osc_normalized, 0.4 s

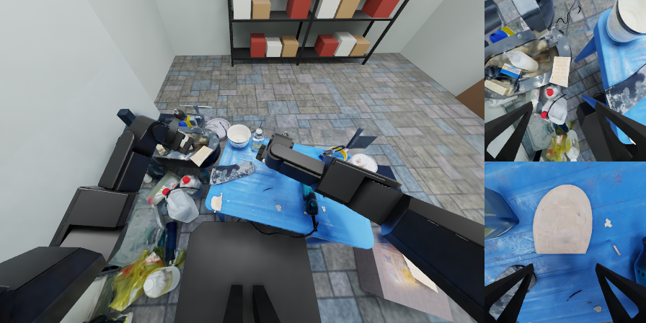R 511 -109 42, 11 -6 -99, -44 -90 0, 99. L 561 274 112, 34 -16 -93, -42 -91 0, 99. Base. Camera 218 25 568, 50 0 -87, 1 -100 0

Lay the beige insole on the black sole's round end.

[-0.008, 0.033, -0.069, 0.010, 0.016, -0.002, -0.98, 0.000, 0.000, 0.000, 0.000, 0.000, 0.000, -0.98, 0.000, 0.000, 0.000]
